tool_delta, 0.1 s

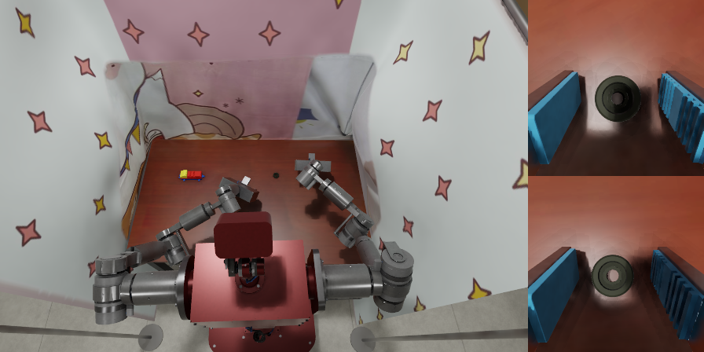R 185 1240 722, 4 87 50, 100 -1 -6, 48. L -94 1240 609, 24 86 45, 88 0 -48, 52. Camera 1257, -2 88 48, 100 2 0

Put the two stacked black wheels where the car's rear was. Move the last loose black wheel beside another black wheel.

R500500500500500500470 L500500500500500500466
